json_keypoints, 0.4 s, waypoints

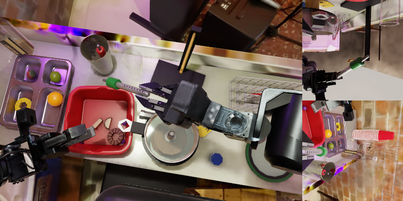R 307 61 323, 26 87 -43, 96 -23 13, 15. L 205 202 218, 54 -84 9, -3 9 100, 52. Camera 183 25 802, 22 4 -97, 17 -99 0
{"right": {"points": [275.2, -43.0, 373.7, 289.9, 64.9, 320.4, 323.7, 56.7, 324.7]}, "left": {"points": [140.7, 302.3, 207.4, 204.5, 205.2, 254.3, 206.4, 198.6, 182.2]}}

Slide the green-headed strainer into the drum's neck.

{"right": {"points": [253.7, -79.5, 334.0, 249.6, 36.2, 300.8, 269.3, 36.2, 304.5]}, "left": {"points": [240.4, 335.3, 171.5, 261.3, 238.7, 246.2, 271.1, 216.5, 189.2]}}
